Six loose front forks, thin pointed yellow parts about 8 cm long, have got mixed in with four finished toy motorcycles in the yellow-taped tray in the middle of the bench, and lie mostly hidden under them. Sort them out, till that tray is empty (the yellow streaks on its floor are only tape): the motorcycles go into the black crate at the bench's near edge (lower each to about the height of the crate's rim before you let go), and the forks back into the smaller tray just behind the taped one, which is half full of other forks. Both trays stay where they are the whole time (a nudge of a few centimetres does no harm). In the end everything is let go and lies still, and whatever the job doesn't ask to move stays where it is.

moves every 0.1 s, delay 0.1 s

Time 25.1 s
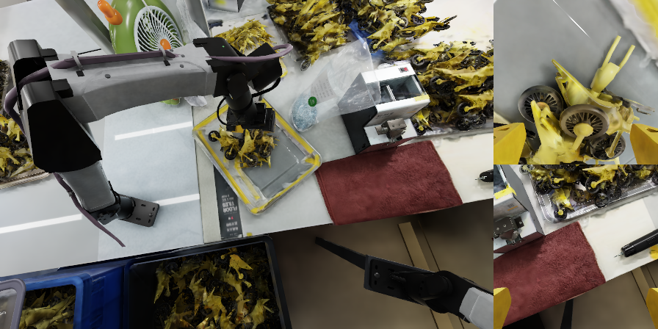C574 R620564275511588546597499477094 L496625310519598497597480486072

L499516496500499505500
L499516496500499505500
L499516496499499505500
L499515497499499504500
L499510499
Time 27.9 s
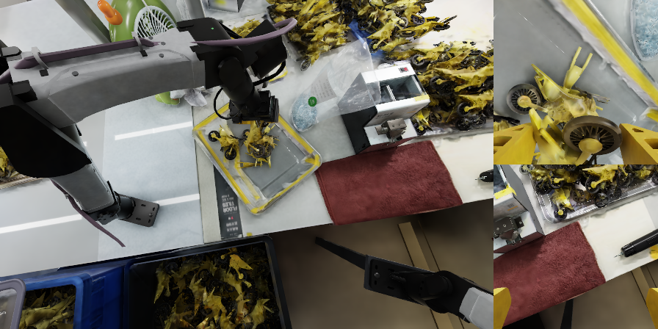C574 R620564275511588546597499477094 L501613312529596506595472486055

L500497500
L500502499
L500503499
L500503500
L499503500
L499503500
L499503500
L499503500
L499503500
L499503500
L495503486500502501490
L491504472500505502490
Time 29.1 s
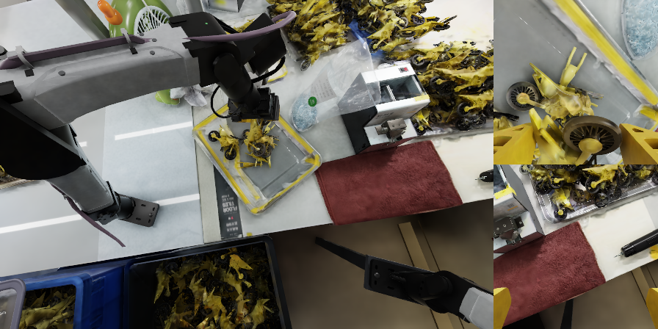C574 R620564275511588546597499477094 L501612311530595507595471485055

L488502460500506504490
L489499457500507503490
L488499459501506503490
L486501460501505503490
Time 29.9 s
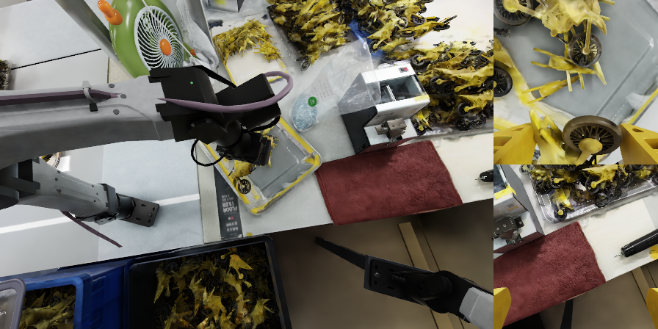C574 R620564275511588546597499477094 L494613285524597503593477471055

L486503460501504504490
L485504461501504504490
L484504461501504504490
L484505462500504505490
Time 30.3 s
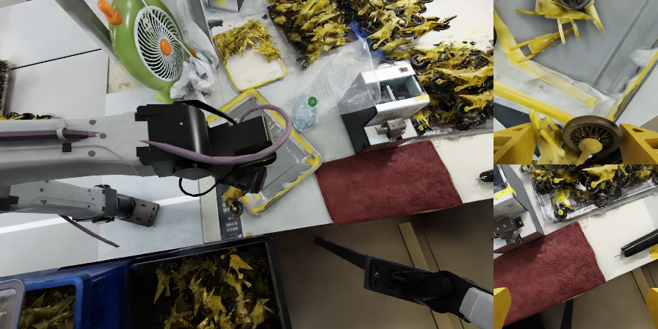C574 R620564275511588546597499477094 L491613270522597502591480463055

L483505461500504505490
L482505461501504506490
L481505461501504506490
L482505462501503505490
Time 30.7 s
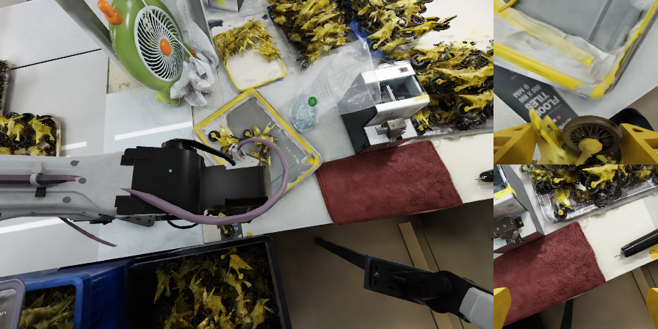C574 R620564275511588546597499477094 L487613254519598500588483455055

L482506463501503505490
L482506463501503505490
L482505463501503506490
L482505464501503506490
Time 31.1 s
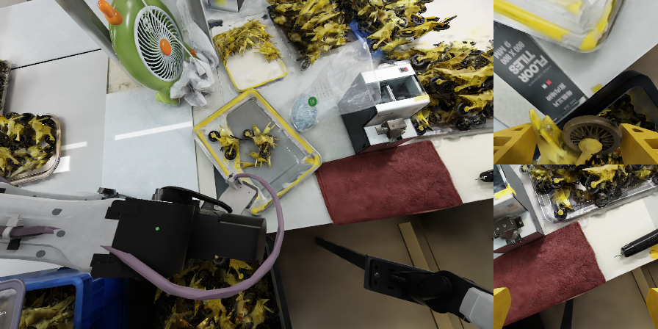C574 R620564275511588546597499477094 L484613242517599500585485450055

L483505464501503505490
L485505464501503505490
L485505463502503505490
L487505463502503505490
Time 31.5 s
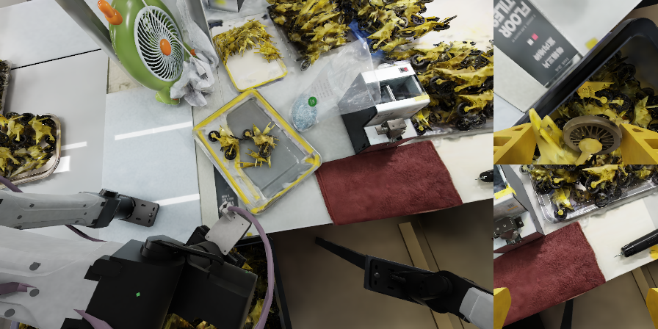C574 R620564275511588546597499477094 L478614227513599499581489443055

L490505462502503505490
L492506461502503505490
L492510461502504505490
L492513461502504504490
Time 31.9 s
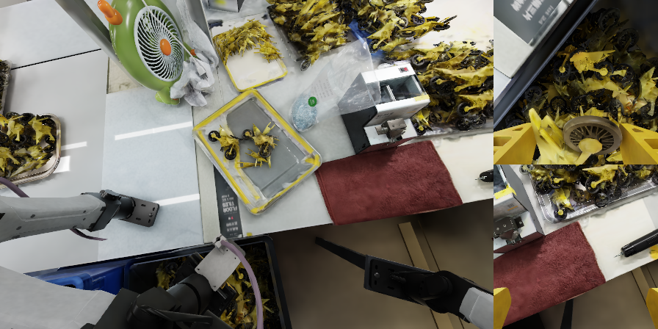C574 R620564275511588546597499477094 L474615213510600499577492437055

L492520465502504505490
L493525466502503505490
L495532472502503505490
L497537474501504504490
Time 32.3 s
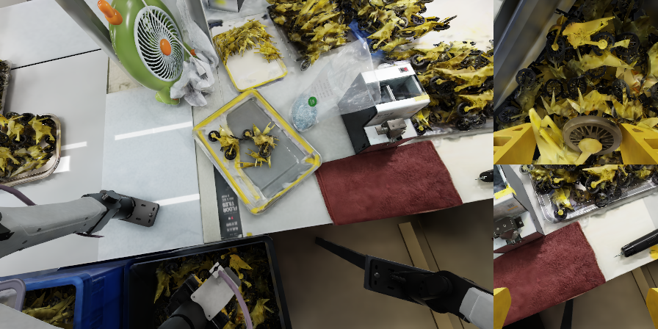C574 R620564275511588546597499477094 L470620203506600500574496433055

L497539482501504505490
L495539490502504506490
L492538496502504507490
L490531500502503507490
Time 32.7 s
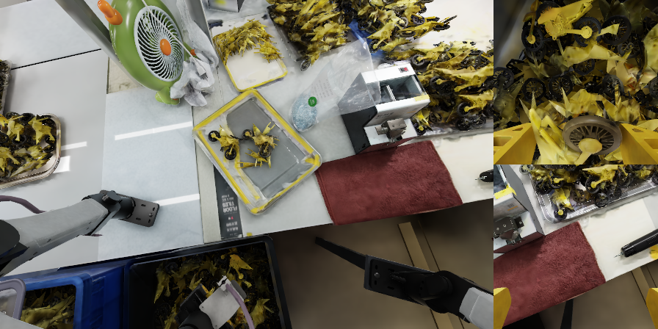C574 R620564275511588546597499477094 L472628197507600499571494430055

L489528501502504507490
L490527501502504507490
L490528501503505507490
L489528502503505507490
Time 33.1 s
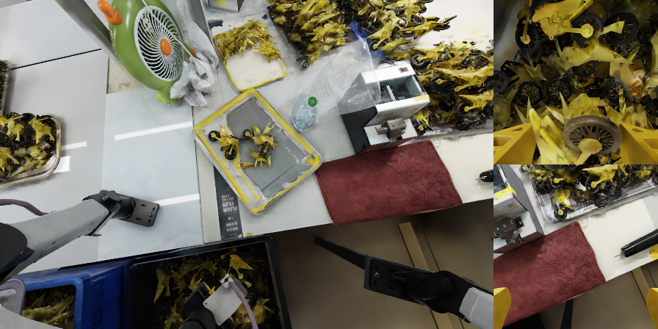C574 R620564275511588546597499477094 L472634196505600499571496429055

L489526501502505507490
L490524502502504507490
L490524502502504507490
L490524502502504506490
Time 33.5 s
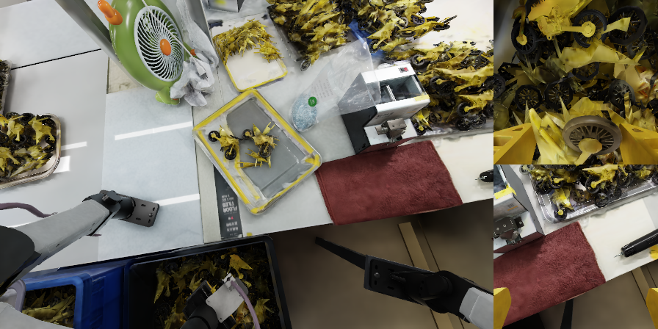C574 R620564275511588546597499477094 L471637196504600499569496428055

L489522502502504506490
L489519503503503506490
L489517503502503506490
L490516503502503506490
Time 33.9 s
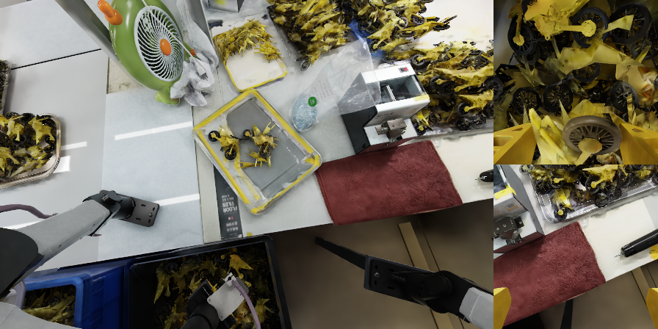C574 R620564275511588546597499477094 L471638195504600499569497427055

L490516503502503506490
L491515503502503506490
L492512503502502505490
L494507502501501503490
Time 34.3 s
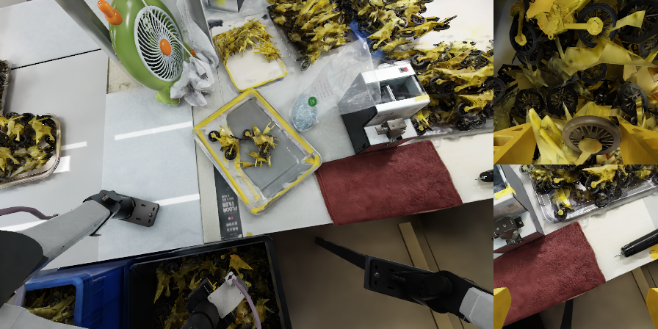C574 R620564275511588546597499477094 L470642196500600501567500426055

L497503501
L498501501
hold
hold
L500500500500500500524
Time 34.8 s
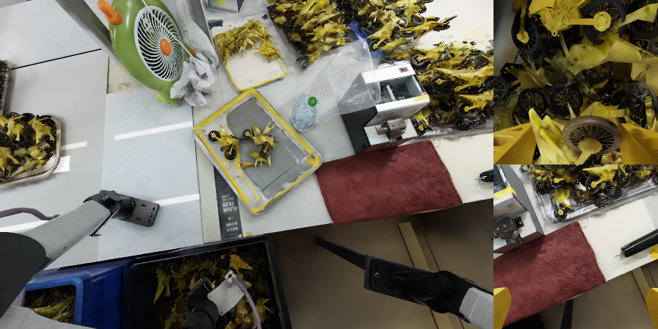C574 R620564275511588546597499477094 L469642196499600501567501426055

L500500500500500500524
L500500500500500500520
hold
hold
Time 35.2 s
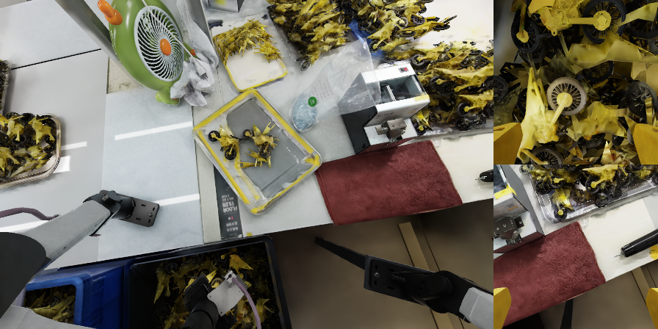C574 R620564275511588546597499477094 L469642196499600500567501426077

hold
L500486502501504500500
L500472504502509500500
L504458504500512498500
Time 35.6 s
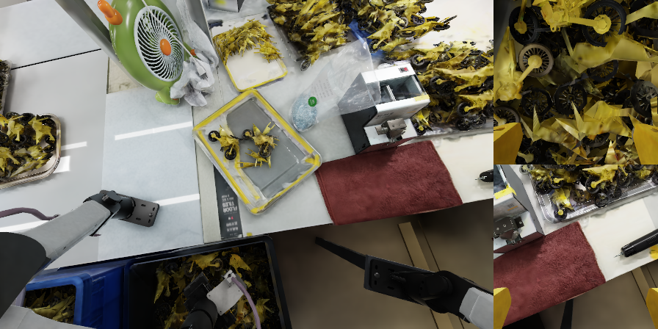C574 R620564275511588546597499477094 L467642198496600503566505425077

L514445498497514494500
L519438501495515491500
L520438507495515490500
L519446518496515491500
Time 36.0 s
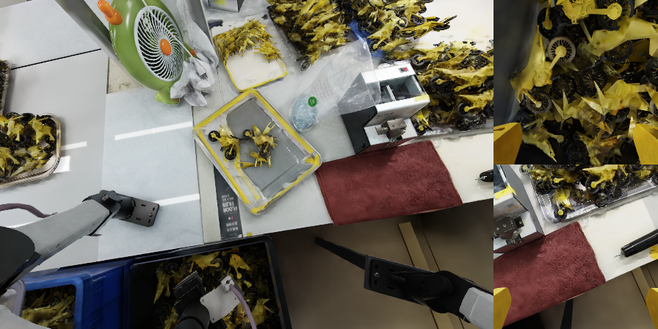C574 R620564275511588546597499477094 L464630200492600506552509415077

L519452528498515491500
L519461535498515491500
L517466539499516491500
L513476544500516493500
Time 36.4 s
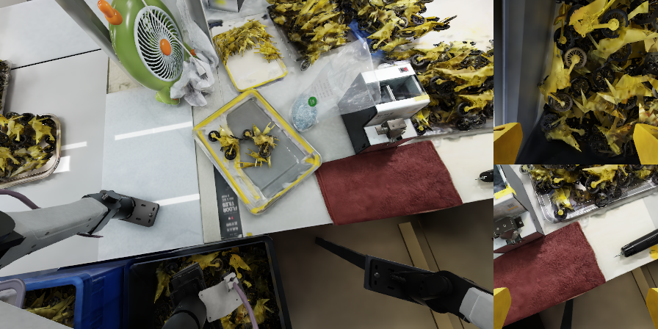C574 R620564275511588546597499477094 L468620209497600504540505408077

L507485549502516495500
L506490550502517496500
L506491549502517495500
L507490548502518494500
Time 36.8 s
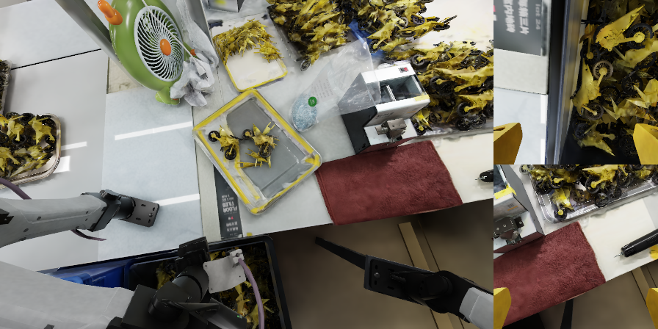C574 R620564275511588546597499477094 L468619224496600505527506404077

L508490548502518494500
L508491548502518494500
L508492548502518494500
L507492548503518494500
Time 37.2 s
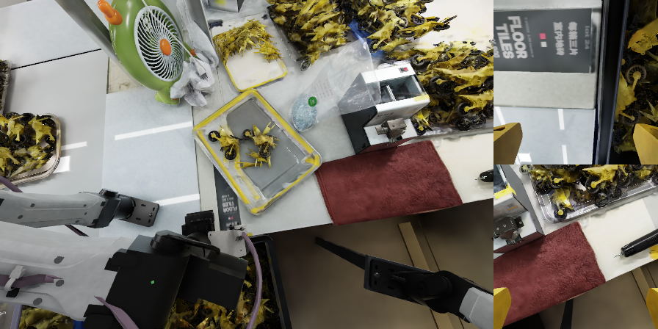C574 R620564275511588546597499477094 L469619236498600506514506401077

L507491548503518494500
L506491548503518495500
L506491549503518495500
L505492549503519495500
